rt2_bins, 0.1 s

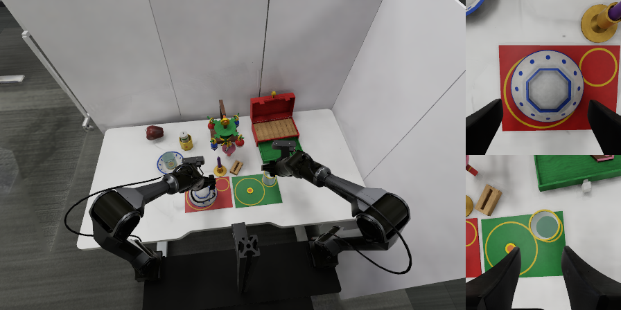R 274 -172 162, 43 11 -90, -2 -99 -13, 42. L 262 127 90, 27 -2 -96, 3 -100 3, 86. Camera -181 10 975, 55 -2 -84, -7 -100 -1

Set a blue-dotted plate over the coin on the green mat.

0 128 129 128 128 129 128 146 128 128 128 128 128 128 32
